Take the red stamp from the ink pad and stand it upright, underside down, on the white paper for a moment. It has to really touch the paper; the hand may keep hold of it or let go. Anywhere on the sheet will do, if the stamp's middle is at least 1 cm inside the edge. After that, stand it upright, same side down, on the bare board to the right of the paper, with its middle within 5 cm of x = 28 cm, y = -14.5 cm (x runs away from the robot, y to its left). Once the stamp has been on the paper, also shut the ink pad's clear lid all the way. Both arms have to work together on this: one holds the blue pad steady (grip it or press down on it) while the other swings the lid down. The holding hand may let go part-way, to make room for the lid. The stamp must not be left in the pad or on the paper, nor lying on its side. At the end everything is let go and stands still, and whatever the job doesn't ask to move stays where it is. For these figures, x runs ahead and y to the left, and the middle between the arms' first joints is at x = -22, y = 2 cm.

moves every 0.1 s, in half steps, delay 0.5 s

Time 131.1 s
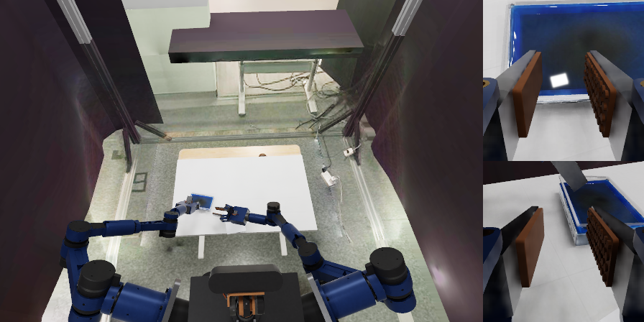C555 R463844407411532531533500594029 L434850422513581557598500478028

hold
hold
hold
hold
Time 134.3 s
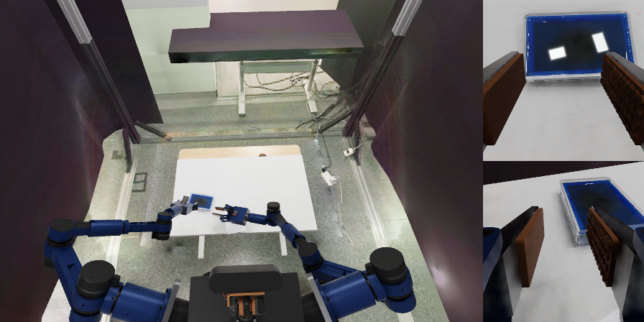C555 R463843406410531529531501595029 L433834414514581557597499478049

R524492488502494506500
R519494492
R519492495501496502500
R523490494503494503500
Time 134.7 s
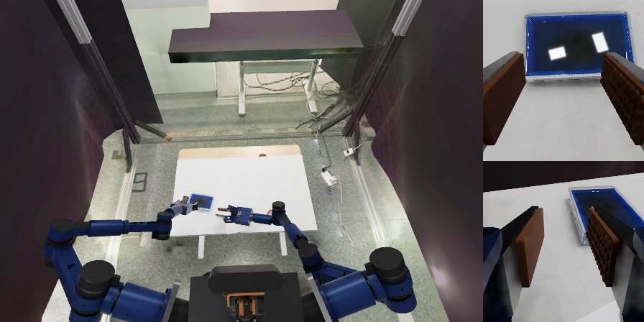C555 R468841404407527526527500596029 L433834414514581557597499478049

R522492489501496504500
R522492489501496504500
R524490488501496504500
R524490491501496504500
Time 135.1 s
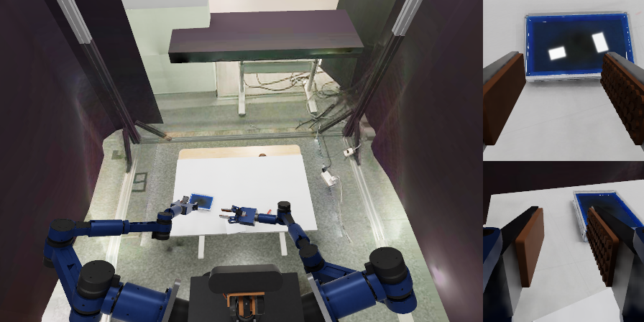C555 R473839402406524523523499597029 L433834414514581557597499478049

R521492491501496504500
R518494493
R516494492501496502500
R514492491
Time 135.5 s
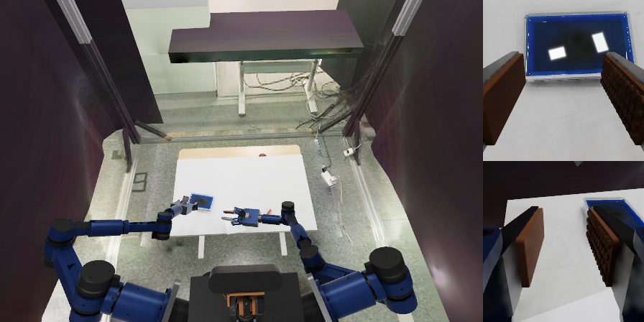C555 R477837399404520518519500598029 L433834414514581557597499478049

R513494494
R513494494500498503500
R512494493
R509496492
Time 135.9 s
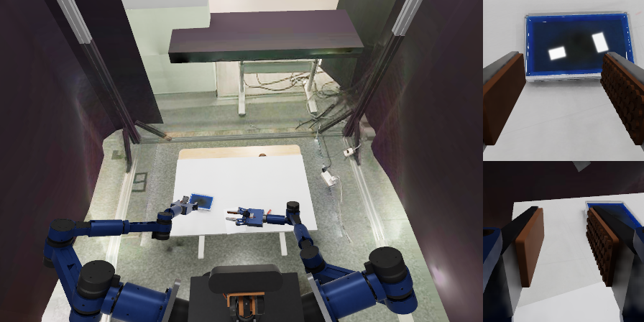C555 R482835397403517516516500599029 L433834414514581557597499478049

R509496495501498502500
R507496496
R509498498
R507496496500498500500
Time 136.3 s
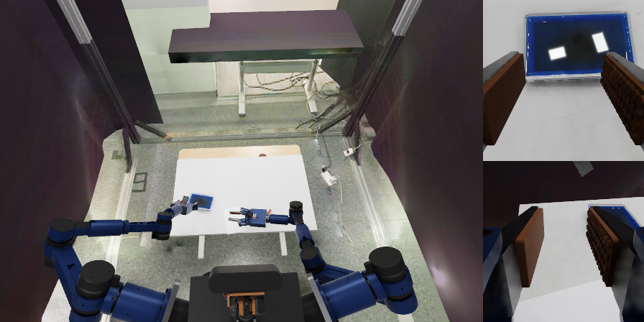C555 R484833395402516514514500599029 L433834414514581557597499478049

R506496495
R506498498
R504498499
R504498499500498503500
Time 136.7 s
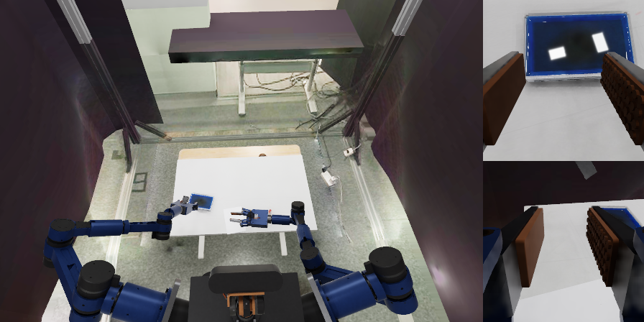C555 R486833394402515513513499599029 L433834414514581557597499478049

R503498497
R506498498
R506498498
hold
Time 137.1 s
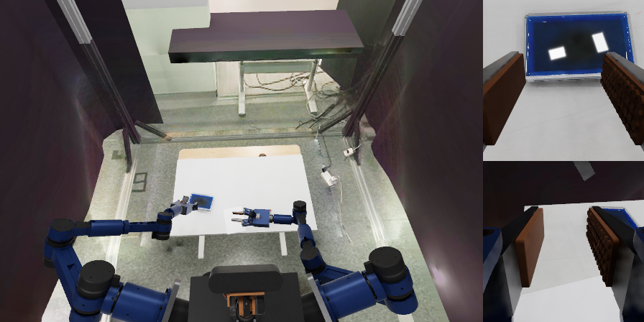C555 R488832395402515513513499599029 L433834414514581557597499478049

R503498497
R503498497
R503500497
R504498499
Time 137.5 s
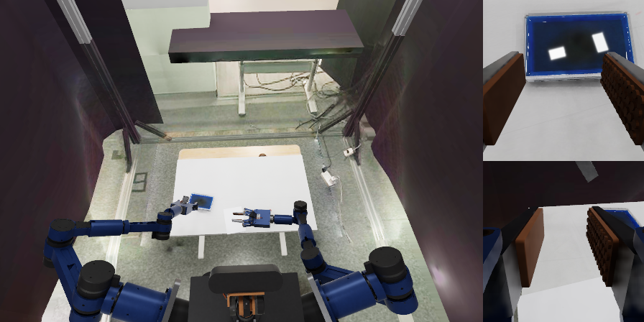C555 R489832394402514512512500599029 L433834414514581557597499478049

R504498499501498502500
R503498497
hold
hold
